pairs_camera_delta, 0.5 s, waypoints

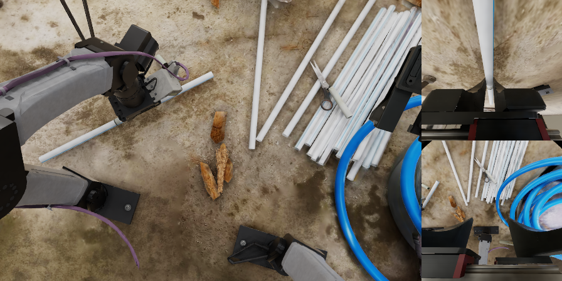R 282 -27 398, 15 -27 95, 95 30 -6, 87. L -205 -63 697, -1 21 98, 47 86 -18, 15. Camera 696, 0 -18 -98

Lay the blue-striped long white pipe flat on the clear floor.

L: position x=+2 y=-14 z=-38 rotation rx=+1.7 ry=+0.7 rz=-0.6 grip=-15
